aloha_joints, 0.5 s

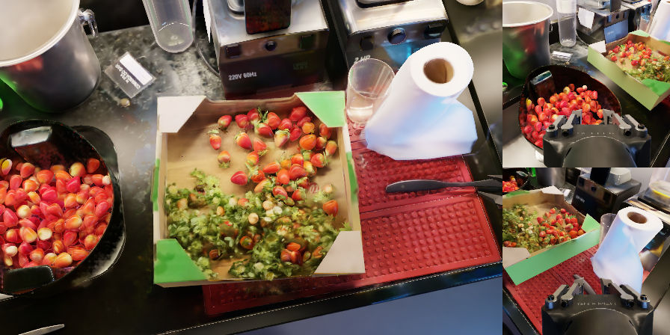R joints -149 34 116 126 51 -29 -48, 338 -384 154, 64 40 -65, 63 -76 14, 27. L joints 147 -19 -111 -111 -59 31 54, 405 340 155, 49 -62 -62, -75 -66 7, 35. Camera 229 -10 755, 35 -8 -94, -25 -97 -1
[2.573, -0.327, -1.935, -1.933, -1.028, 0.550, 0.940, 0.34, -2.607, 0.600, 2.016, 2.191, 0.888, -0.502, -0.834, 0.26]

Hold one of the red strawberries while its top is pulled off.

[2.570, 0.364, -1.923, -1.670, -0.927, 0.626, 1.092, 0.34, -2.655, 0.242, 2.056, 2.172, 0.801, -0.425, -0.894, 0.25]
